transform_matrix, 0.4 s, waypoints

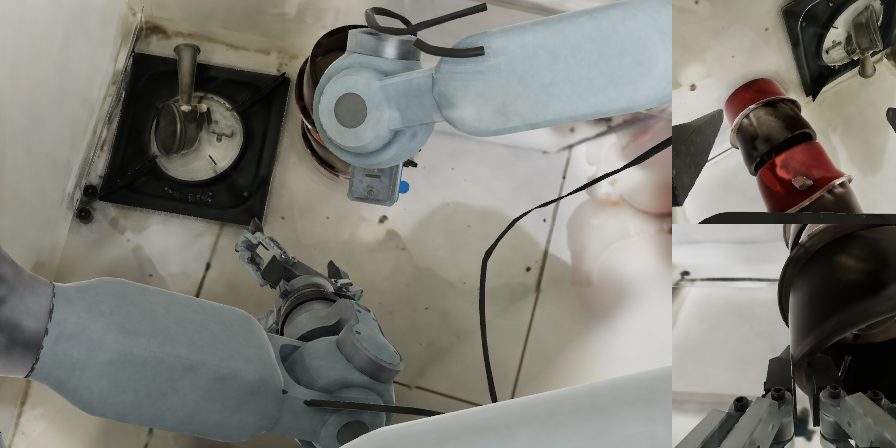R 492 -96 235, 43 -22 -88, 36 93 -5, 8. L 353 52 171, 64 4 -77, 52 72 47, 100. Camera 105 53 1209, 24 -5 -97, -20 -98 0
right matrix: -0.828 0.361 0.428 0.492 0.295 0.931 -0.215 -0.096 -0.477 -0.052 -0.878 0.235; gripper: 0.008
left matrix: -0.567 0.516 0.642 0.353 0.694 0.719 0.036 0.052 -0.443 0.466 -0.766 0.171; gripper: 0.100

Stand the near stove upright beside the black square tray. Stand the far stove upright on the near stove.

right matrix: -0.827 0.362 0.430 0.494 0.295 0.931 -0.216 -0.097 -0.479 -0.052 -0.877 0.233; gripper: 0.000
left matrix: -0.568 0.517 0.641 0.352 0.694 0.719 0.036 0.050 -0.442 0.465 -0.767 0.171
